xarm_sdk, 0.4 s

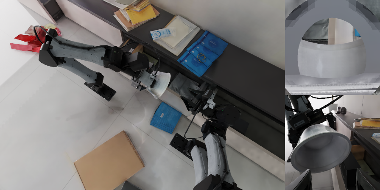R 180 -136 371, 11 99 -1, 99 -11 -2, 51. L 167 62 318, 38 -48 -79, -91 -6 -40, 98. Camera -103 -79 959, 26 18 -95, 57 -82 0
right.set_servo_cartesian([179.5, -136.1, 370.9, -110.8, -89.0, 14.3])
right.set_gripper_position(442)
left.set_servo_cartesian([166.6, 62.5, 317.9, -153.1, -27.7, -99.5])
left.set_gripper_position(848)

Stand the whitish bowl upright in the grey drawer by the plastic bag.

right.set_servo_cartesian([167.7, -98.5, 363.7, -125.5, -88.4, 27.5])
right.set_gripper_position(436)
left.set_servo_cartesian([205.4, 54.4, 329.2, -147.1, -38.7, -107.3])
left.set_gripper_position(821)
